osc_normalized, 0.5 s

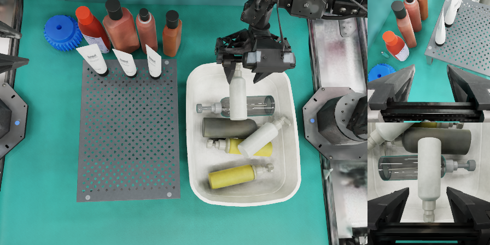R 85 -177 134, -45 0 -90, -1 100 0, 56. L 80 261 278, 26 -68 -68, -93 -36 0, 46. Camera -127 -8 691, 18 -5 -98, 0 -100 5

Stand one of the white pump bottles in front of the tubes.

[-0.005, 0.009, -0.163, 0.000, 0.000, 0.000, -0.76, 0.000, 0.000, 0.000, 0.000, 0.000, 0.000, -0.42]
